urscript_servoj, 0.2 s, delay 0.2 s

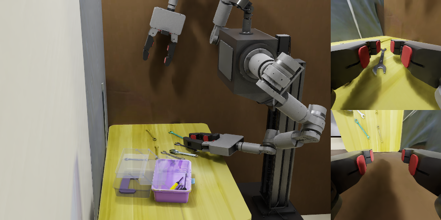R joints -77 -108 93 -103 18 -73 89, 384 -410 413, 29 -1 -96, 96 -1 29, 106. L joints -37 -102 146 -76 -3 -36 50, 239 -124 45, 75 -66 -12, -66 -74 -6, 43. Camera 566 1773 911, -10 -93 -34, -99 11 0
servoj([-1.3396, -1.8831, 1.6233, -1.8050, 0.3189, -1.2732, 1.5545]) # right
rq_move(0) # right
servoj([-0.6509, -1.7749, 2.5427, -1.3235, -0.0577, -0.6366, 0.8737]) # left
rq_move(152) # left

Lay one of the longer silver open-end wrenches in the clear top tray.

servoj([-0.6841, -1.7929, 2.5304, -1.1948, -0.0719, -0.7459, 0.8616]) # left
rq_move(115) # left
